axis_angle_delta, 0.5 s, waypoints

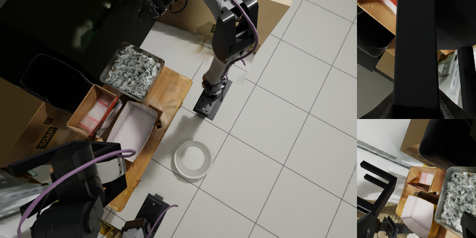R 313 -314 724, 49 78 -38, 30 -56 -77, 80. L 220 144 736, 57 -3 -82, -51 77 -38, 30. Camera 5 -1 1260, 8 -16 -98, -88 -47 0

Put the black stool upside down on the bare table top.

right position: -0.7 -0.7 -2.2; rotation: -0.57 0.82 -0.09 6.3; gripper: 8.0
left position: -3.6 4.0 -10.6; rotation: 0.82 -0.33 -0.47 39.3; gripper: 0.0
